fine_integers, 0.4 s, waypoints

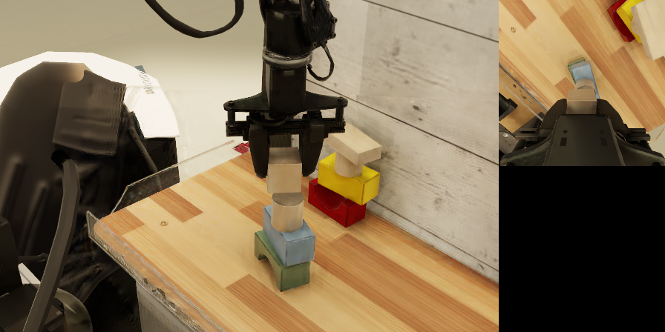R 270 32 130, 1 1 -100, 78 -63 1, 29. Camera -77 -311 432, 56 63 -54, 74 -67 0
26963,3195,13029,28310,13587,244,2856

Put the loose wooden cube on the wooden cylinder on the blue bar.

27129,2952,13000,28438,13397,345,1818
